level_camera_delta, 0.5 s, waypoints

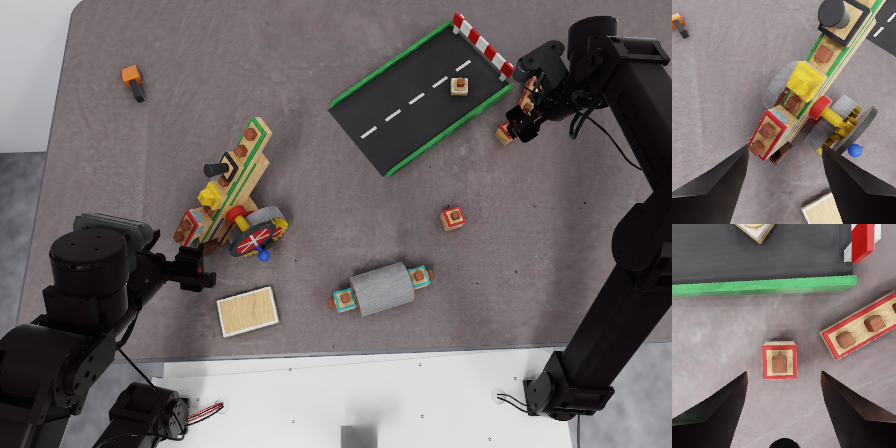R 344 697 414, -14 96 23, 82 -1 57, 56. L -222 575 154, 13 73 67, 98 0 -19, 56. Camera 765, 0 95 30, 100 0 0

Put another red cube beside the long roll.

R494549505499499500500 L500500500500500500501
